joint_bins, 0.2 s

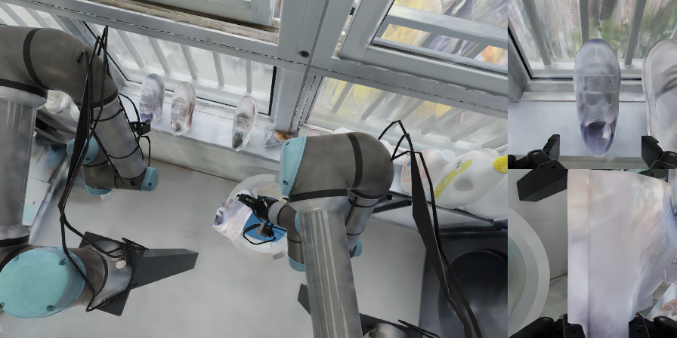R joints 111 -4 120 -237 -52 41, 311 88 67, 16 72 -67, 9 67 74, 42. L joints 101 -13 125 -245 -96 188, 492 550 128, 68 3 -73, 2 -100 -2, 87. Camera 155 3 1097, 26 7 -96, 27 -96 0

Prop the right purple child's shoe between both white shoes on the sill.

128 128 129 128 128 128 4 128 128 128 128 128 128 254
